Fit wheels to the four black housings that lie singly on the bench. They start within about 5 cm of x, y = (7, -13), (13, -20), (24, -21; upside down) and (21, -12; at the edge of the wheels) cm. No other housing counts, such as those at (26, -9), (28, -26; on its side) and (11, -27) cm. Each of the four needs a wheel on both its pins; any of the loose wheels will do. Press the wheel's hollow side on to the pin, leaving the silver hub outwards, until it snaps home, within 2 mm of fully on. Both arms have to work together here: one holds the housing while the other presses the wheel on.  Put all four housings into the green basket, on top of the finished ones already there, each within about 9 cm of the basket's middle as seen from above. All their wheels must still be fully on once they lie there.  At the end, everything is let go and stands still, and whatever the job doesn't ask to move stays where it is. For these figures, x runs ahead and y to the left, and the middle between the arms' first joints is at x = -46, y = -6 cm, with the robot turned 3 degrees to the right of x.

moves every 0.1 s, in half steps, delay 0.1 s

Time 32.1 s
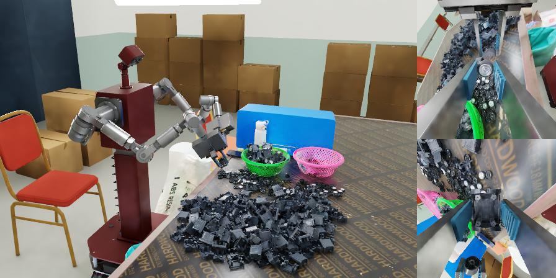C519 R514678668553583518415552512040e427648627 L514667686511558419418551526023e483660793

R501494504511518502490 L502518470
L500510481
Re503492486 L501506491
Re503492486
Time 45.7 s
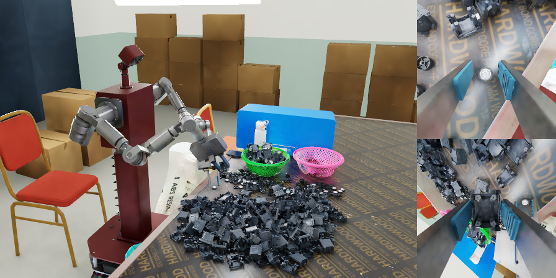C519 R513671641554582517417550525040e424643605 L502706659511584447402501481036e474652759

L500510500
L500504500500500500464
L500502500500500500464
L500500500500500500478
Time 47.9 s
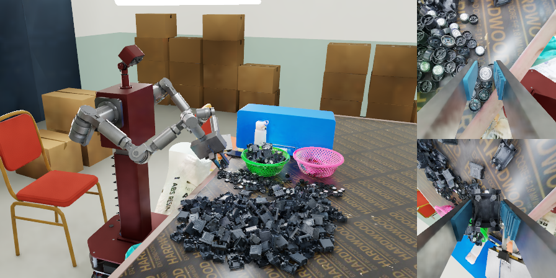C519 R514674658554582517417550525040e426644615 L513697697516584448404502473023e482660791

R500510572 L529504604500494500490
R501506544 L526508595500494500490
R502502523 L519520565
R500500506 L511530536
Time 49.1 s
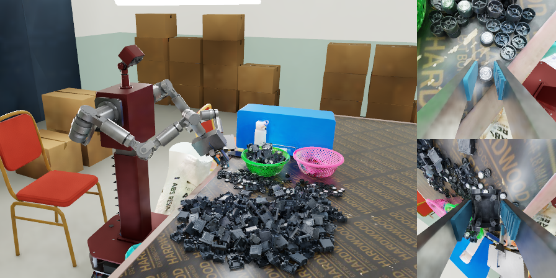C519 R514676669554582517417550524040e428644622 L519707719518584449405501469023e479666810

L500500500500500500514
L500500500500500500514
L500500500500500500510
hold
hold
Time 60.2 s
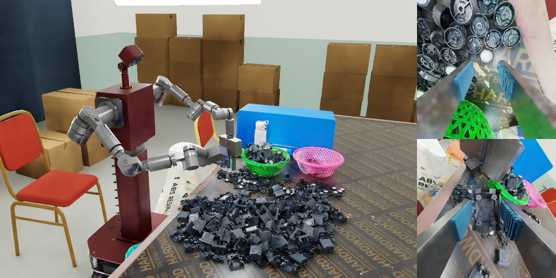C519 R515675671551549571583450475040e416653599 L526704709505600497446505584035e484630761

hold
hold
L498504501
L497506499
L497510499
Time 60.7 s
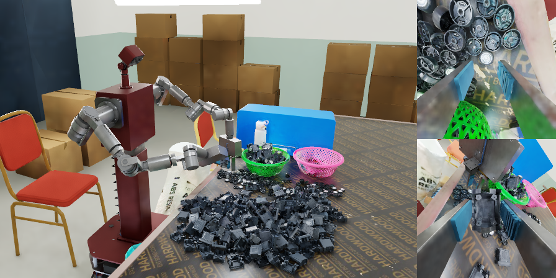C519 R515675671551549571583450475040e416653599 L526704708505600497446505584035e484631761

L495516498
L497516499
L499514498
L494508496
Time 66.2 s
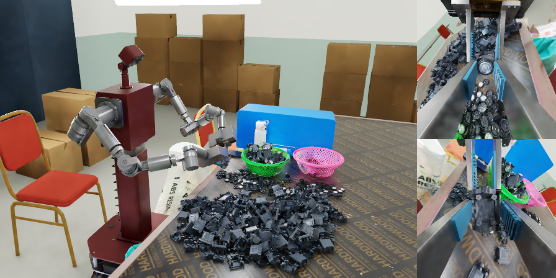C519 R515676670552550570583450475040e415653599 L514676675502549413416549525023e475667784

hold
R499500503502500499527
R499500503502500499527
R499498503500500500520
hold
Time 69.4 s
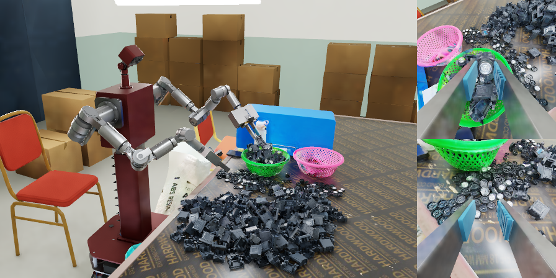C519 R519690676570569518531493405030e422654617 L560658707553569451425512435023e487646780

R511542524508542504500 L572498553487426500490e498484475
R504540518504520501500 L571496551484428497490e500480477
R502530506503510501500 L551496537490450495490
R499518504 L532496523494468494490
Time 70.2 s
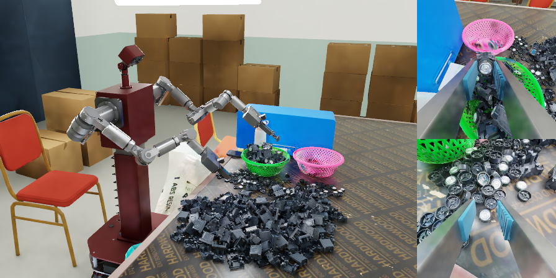C519 R521701680570571501502499400030e422656634 L578658720575565485480501402023e486642772

hold
hold
L500508500
R500502500 L500514500
R501508502 L501530502
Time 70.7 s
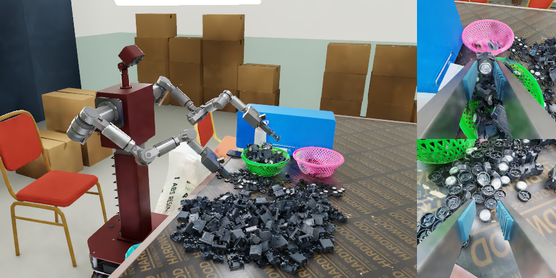C519 R521701680570571501502499400030e422656634 L578658720575564485480500402023e486643773

R501512502 L500542500
R499514503 L500548500e500520519
R499518503 L500548500e501518521
R500516500 L501548502
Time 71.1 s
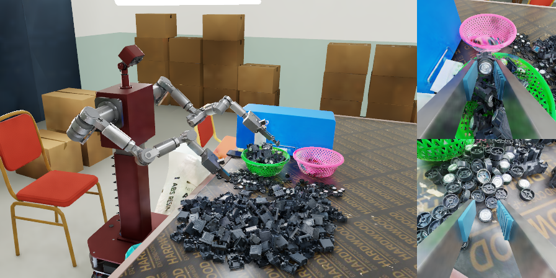C519 R521704680571571501502499400030e422657635 L579667720575564485480500402023e485647775

R500510500e504494492 L500546500
R500504500500500500470e505492492 L498534501
R500502500500500500470 L498522501
R500500500500500500478 L501512502500500500514
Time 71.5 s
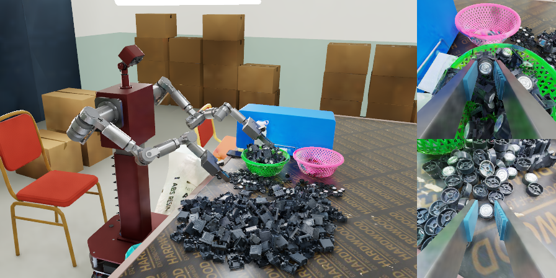C519 R521706682570571502503499400023e422657635 L578675719575564484480500402023e484651777

R500500500500500500478 L501502502500500500514
R500500500500500500478 L500500500500500500510
hold
hold
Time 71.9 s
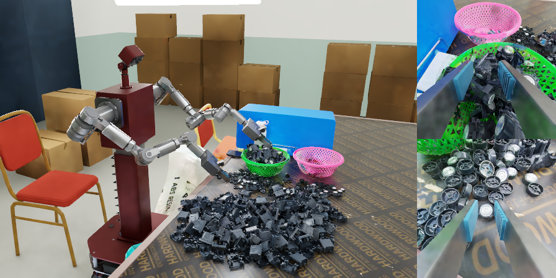C519 R521706682570571502503499400023e422656635 L578675719575564484480500402036e484651777

hold
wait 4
R500490500 L494494502
R500478500 L489488504
R500464511500494500490 L478472504501504502500
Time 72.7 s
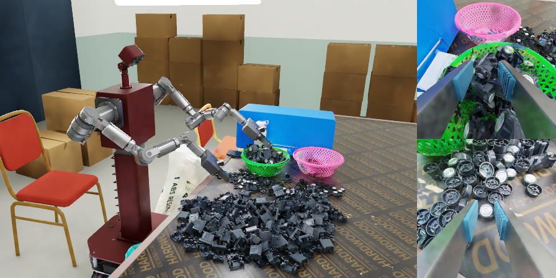C519 R521704682570571502503499400023e423655634 L577674720575564485480500402036e484651778

R502454523501486502490 L469462503503508503500
R503466561499464503490 L448468502504528505500
R502482595499446504490 L430478500503546509500
R504496611503438501490 L416492498503560509500
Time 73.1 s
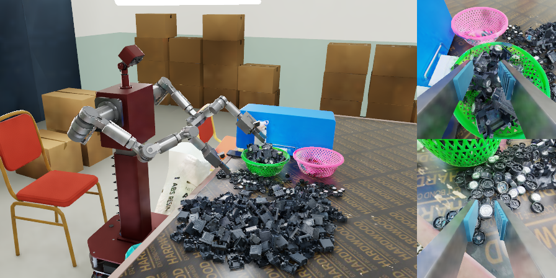C519 R521698693566573518529498404023e425651635 L566667720568568472460502408036e485653785

R501504616504436499490 L408500497502570506500e509514595
R501514587504454499490 L406504500499570503500e504512599
R502524552504472499490 L414504503497566499500
R499528528504486499490 L436502500496548499500
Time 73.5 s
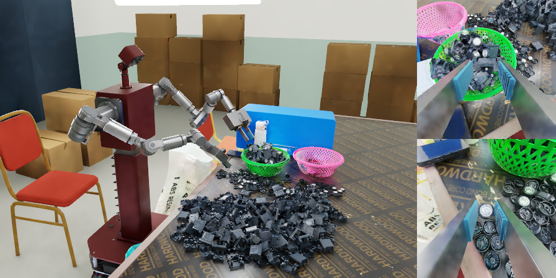C519 R522700711556571542561498421023e427647641 L546667719544569442419502442036e486656801

R499534509 L460500500496530499500
R499530503 L480500499497514499500
R498518501 L496500501
R500508500
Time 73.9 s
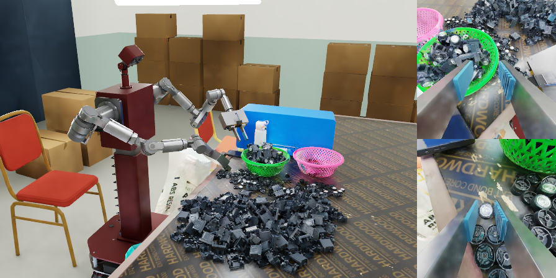C519 R522705713556571543562499422023e426648643 L541667719536568435412501453036e485656808

hold
hold
hold
R500498500500500500514
R500498500500500500509
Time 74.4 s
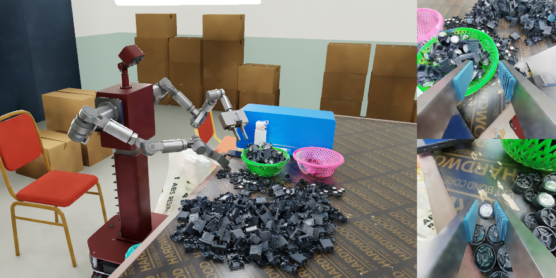C519 R522706712556571543562499422026e426648643 L541667719536568435412501453036e485656808

R500500500500500500506
hold
hold
hold
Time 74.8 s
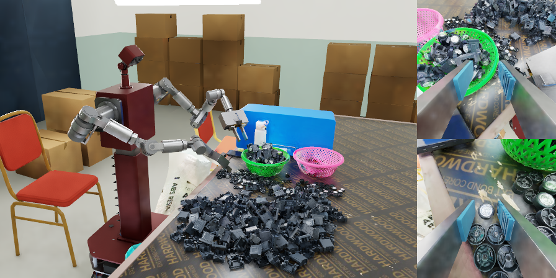C519 R522706712556571543562499422032e426648643 L541667719536568435412501453036e485656808

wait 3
R500492500
R500482500
R497468491500496500500
R491458480500494500500
R475464449498484501506
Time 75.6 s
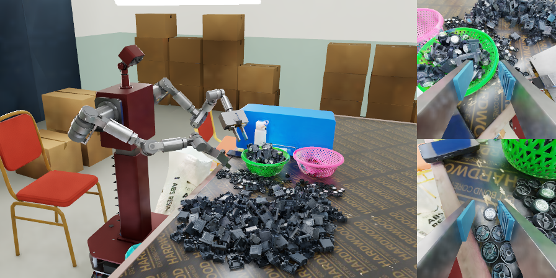C519 R521699712554571546564500423032e426649638 L541667719536568435412501453036e485656808

R463476422498474501506
R461492410500474500500
R460498412502476499500
R473516442500484500500
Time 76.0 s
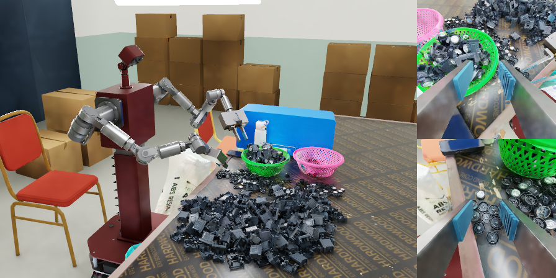C519 R513696695545570555578499438037e424652624 L541667719536568435412501453036e485656808

R487528471500492500500
R494524489
R501516496
R500508500
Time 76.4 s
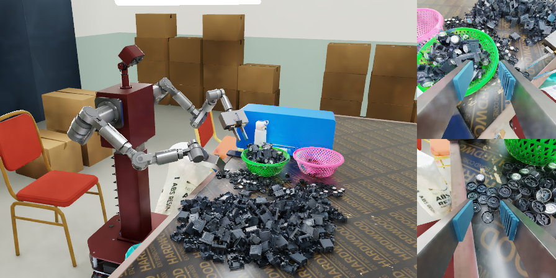C519 R511700691543570557581499441037e422655619 L541667719536568435412501453036e485656808

hold
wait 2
R499502498
R501504497
R501510497
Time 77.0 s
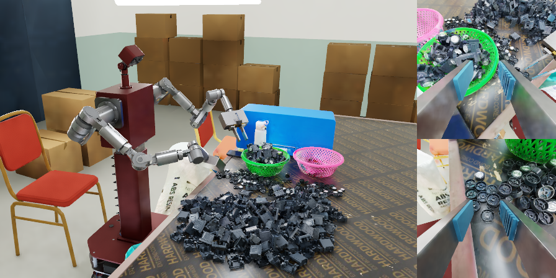C519 R511701691543570557581499441037e422655619 L541667719536568435412501453036e485656808

R499514496
R499518496
R499520498
R500514500
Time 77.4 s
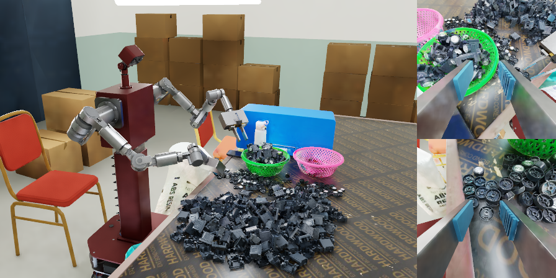C519 R511704690543570557581499441037e421657619 L541667719536568435412501453036e485656808

R500510500
R500504500500500500463
R500502500500500500463
R500500500500500500478
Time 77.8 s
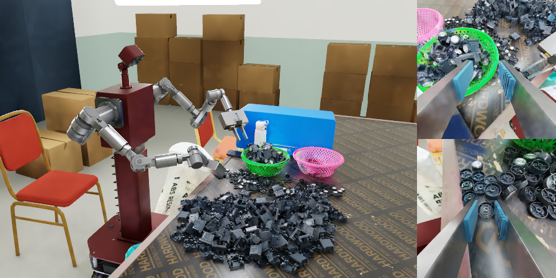C519 R511706690543571557581499441023e421657619 L541667719536568435412501453036e485656808

R500500500500500500478
R500500500500500500478
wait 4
R500490500
R500480500
R502466499506506504490
R501454497510512509490
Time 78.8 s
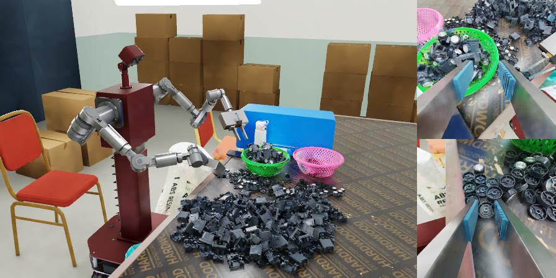C519 R511702691542570557579502439023e421657618 L541667719536568435412501453036e485657808

R502460495524528519490 L488504490491500505500
R502470495537542527490 L474510480483502511500
R502478493546546534490 L445522460468504524500
R502482493550548539490 L425528446457506535500
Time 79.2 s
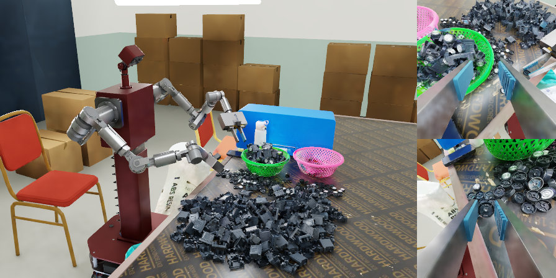C519 R511694689546563562557533425023e419659617 L535669715529561426412487454036e480663808

R502482493554546542490 L417532441455508540500
R502482495554544542490 L414534438454510544500
R502482495554542544490 L420530437458510543500
R502480493555538546490 L430528440464510536500
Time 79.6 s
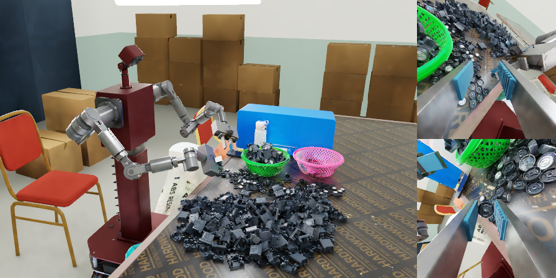C519 R512690688550552570512575435023e414665617 L517676701507538408419448472036e468675805

R504480492556536548490 L453522447477508525500
R504480492556534548490 L477516455490504512500
R502482495556532550490 L491508469495502504500
R502482495557530552490 L498506482
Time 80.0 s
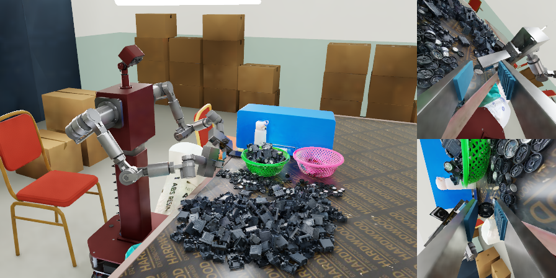C519 R513687686552541575472591469023e411669619 L510680692500528404425436482036e462680800

R502480495554524551490 L498502490
R501480496554520549490
R501486497538514535490
R501492497523508523490
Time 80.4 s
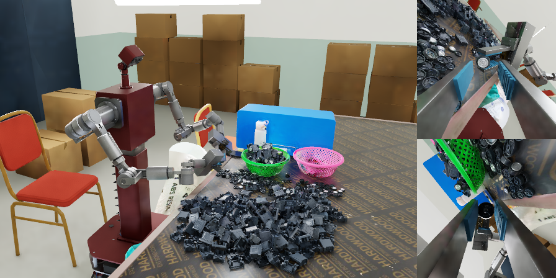C519 R513683684553529580436575515023e410671621 L510680690499528404426435482036e462680799

R499496498510504511490
hold
hold
hold
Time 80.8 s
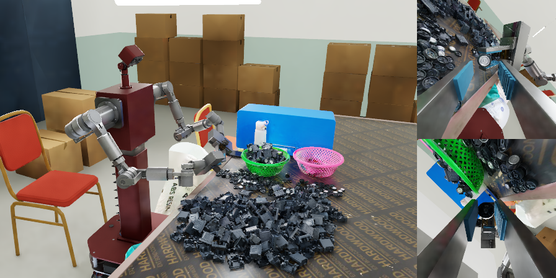C519 R513682684553528580433571520023e410672622 L510680690499528404426435482036e463680798

hold
L502500499
L505500496
L507500489
L507500485
L505502483
L502502482
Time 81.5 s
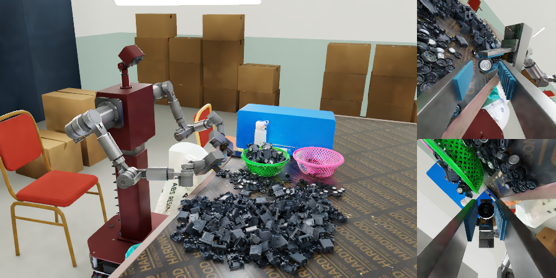C519 R513682684553528580433571520023e410672622 L511680688499528404426435482036e463679797

L501502485
L500502489
L499500496
hold
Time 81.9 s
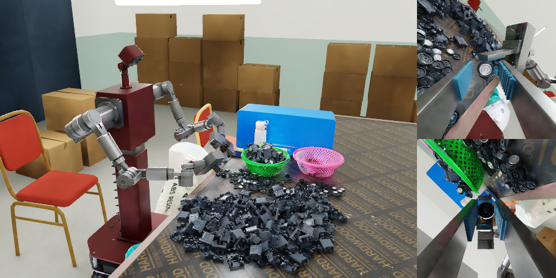C519 R513682684553528580433571520023e410672622 L512681685499528404426435482036e464679795

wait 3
L501502497
L501502496
L499500496500500500464
L499500498500500500464
L500500500500500500478
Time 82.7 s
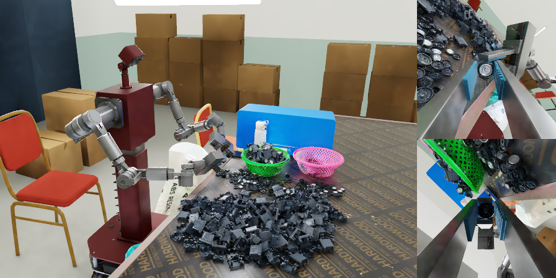C519 R513682684553528580433571520023e410672622 L512681685499528404426436482023e464679794

L500500500500500500478
L500500500500500500478
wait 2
R500500500500500500514
R500500500500500500514
R500500500500500500510
hold
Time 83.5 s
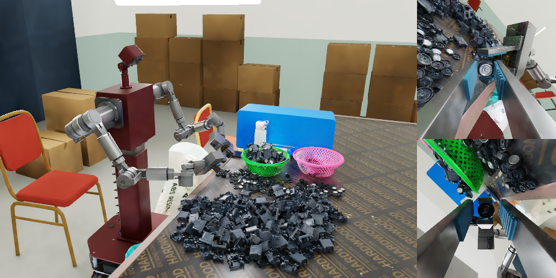C519 R513682684553528580433571520036e410672622 L512681685499528404426436482023e464679794

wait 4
R502502493 L501498508
R501504485499500498500 L501496515
R503508467483498489500 L500490523503502490490
R505514456469494479500 L499484532505502483490
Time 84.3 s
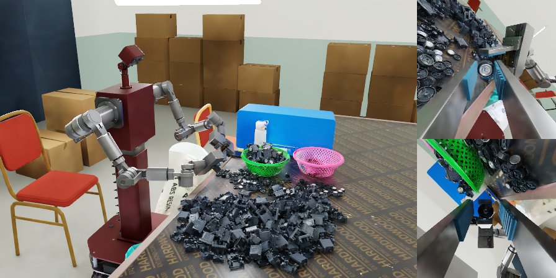C519 R513683683553528580434573518036e410671621 L512680687499528404424437482023e464679796

R511516447448488468516 L499476528511508460490
R515514446433484460516 L499468522518514438490
R516514445428476460505 L498462518521520429490
R516516443424470461500 L497462516524524425490
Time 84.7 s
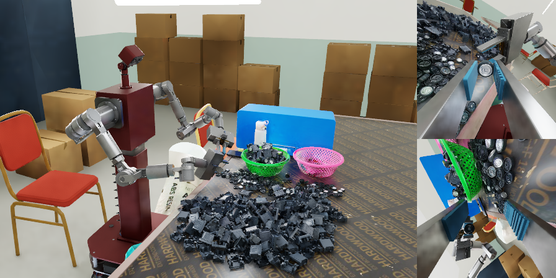C519 R516687671554549569459586471052e413665613 L511673693504539408404475486023e470675801

R515512446426464465500 L497458514524528425490
R515512446428462471500 L498458513527530427490
R516512445427456475500 L499462515526532431490
R516512445430452476500 L498462513526532436490
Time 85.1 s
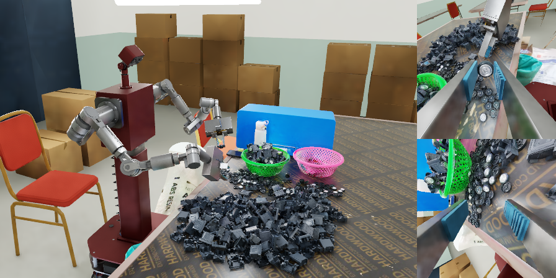C519 R518690660551568553490565425052e419654608 L511666696508551415403525505023e479666804

R516510445432448482500 L499470509518522455490
R515510448432446488500 L502480506511516473490
R513512453442448491500 L501492504506508487490
R512514457450452497500
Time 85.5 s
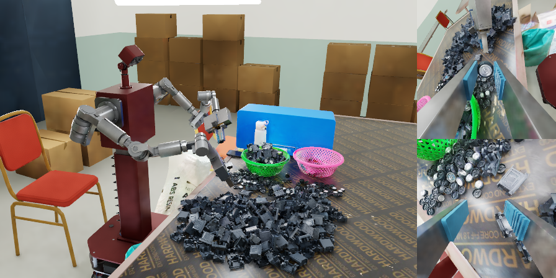C519 R522693646542586529536514408052e427638611 L512660698512559420418551525023e486657804

R508524474468468499500
R505526490485484499500
R502524495494494500500
R501516502
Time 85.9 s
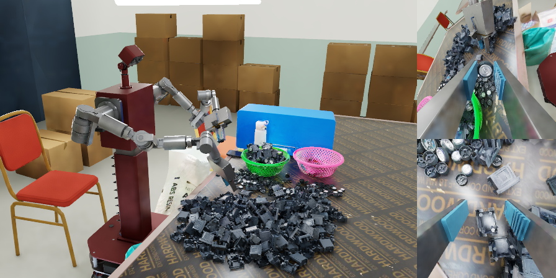C519 R523699642538590521550499414052e431631616 L512660698512559420418551525023e486656804

R501508502
hold
hold
hold
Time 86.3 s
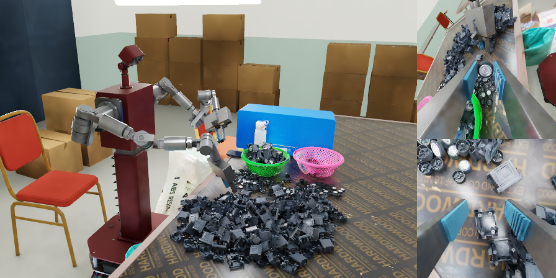C519 R523699642538590521550499414052e431632616 L512660698512559420418551525023e486656804

hold
R499500503
R499502503
R501510504
R499516504
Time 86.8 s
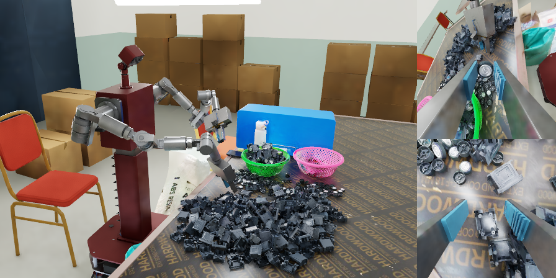C519 R524700643538590521550499414052e431632617 L512660698512559420418551525023e486656804

R499520504
R501528502
R501522502
R498514501
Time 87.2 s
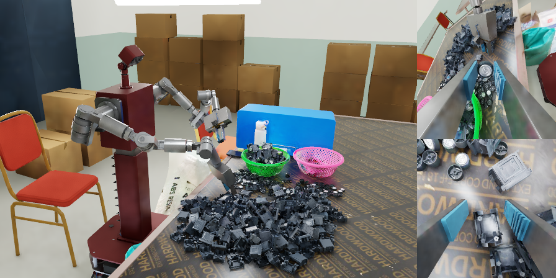C519 R523705643538590521550499414052e431633618 L512660698512559420418551525023e486656804

R498508501500500500460
R500504500500500500460
R500500500500500500463
R500498500500500500463
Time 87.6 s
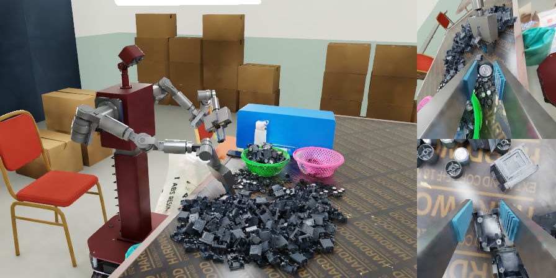C519 R523706644538590521550499414038e431634618 L512660698512559420418551525023e486656804

R500500500500500500463
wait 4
R500490500
R500480500
R495466510
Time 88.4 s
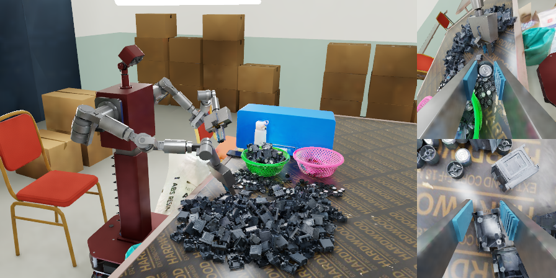C519 R523704645538590522551499414038e430634617 L512660698512559420418551525023e486656804

R490456520
R476470551
R463484579
R465504574499498498490
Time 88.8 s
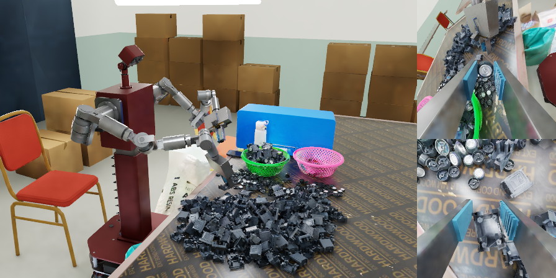C519 R519697654539590521550499413038e429636616 L512660698512559420418551525023e486656804

R469520562
R481534535
R495540510
R499530503
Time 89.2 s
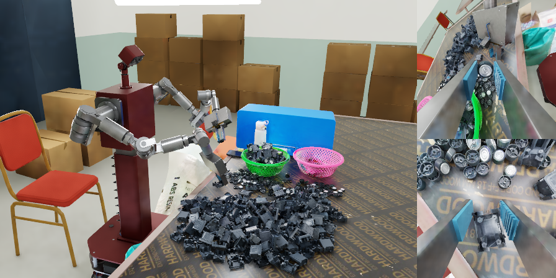C519 R515703663539589522551499414038e428641618 L512660698512559420418551525023e486656804

R500520500
R500510500
hold
hold
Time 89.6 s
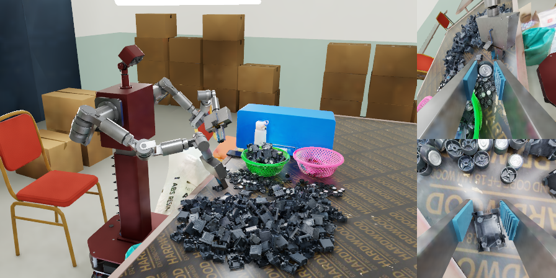C519 R515705663539590521551499414038e428643618 L512660698512559420418551525023e486656804

hold
hold
R500500500499500498522
R500500500499500498522
R499500498500500500516
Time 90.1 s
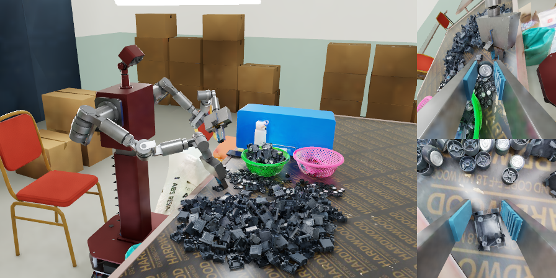C519 R514705664539589522551498414059e427643618 L512660698512559420418551525023e486656804

hold
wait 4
R500492500
R502482499
R499470498498498501500
